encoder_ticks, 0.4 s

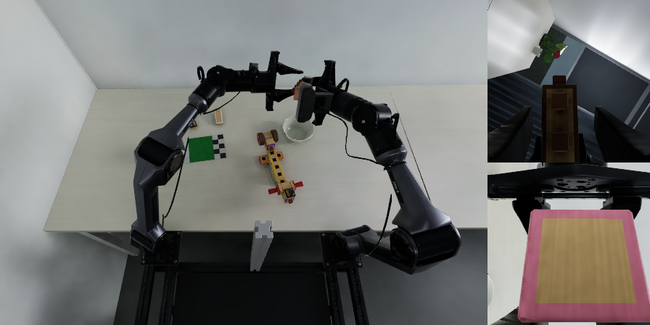R joints 18 70 -72 23 35 -98, 358 -146 409, 80 42 -43, 50 -5 87, 31. L joints -31 116 -111 -79 51 -34, 394 -121 393, 17 -98 -14, 46 -4 89, 50. Camera -170 16 934, 48 1 -88, 2 -100 0
2256,2842,1226,2310,2448,934,31,1700,3364,781,1148,2629,1656,50

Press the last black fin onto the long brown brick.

2256,2842,1226,2310,2448,933,0,1729,3270,825,1397,2595,1831,51
